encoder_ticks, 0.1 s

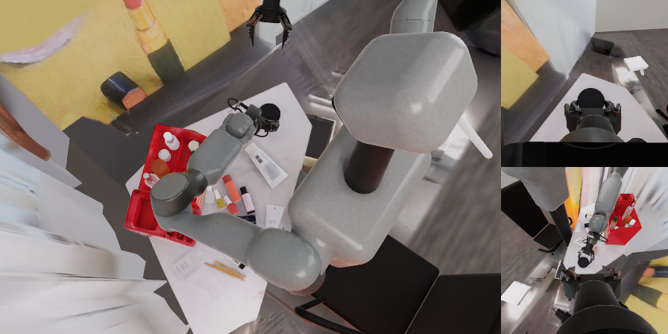R joints 76 42 -134 80 60 32 -80, 423 -302 330, -26 43 -86, 86 51 0, 88. L joints -7 -81 85 -81 -61 23 6, 350 -226 40, 1 -64 -77, -100 -1 0, 82. Camera 59 294 1422, 16 -22 -96, -81 -59 0
2911,2525,521,2956,2732,2413,1139,88,1973,1125,3016,1124,1351,2306,2112,82

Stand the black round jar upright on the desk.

2911,2525,521,2956,2732,2413,1139,89,1990,1126,3002,1133,1372,2312,2123,40
